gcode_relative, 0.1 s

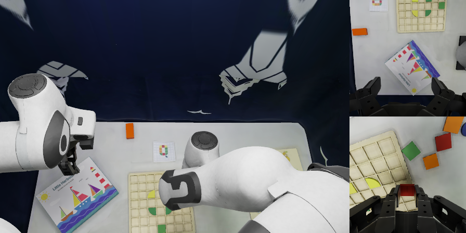R 262 -88 55, -15 8 -98, -29 -96 -3, 24. L 321 231 298, -3 -1 -100, -100 1 3, 85. Camera -9 -18 1103, 48 -3 -88, -6 -100 0

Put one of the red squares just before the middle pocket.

T1 G91 G1 X-6.5 Y20.8 Z0.1 A-0.2 B0.9 C3.5 S11.6
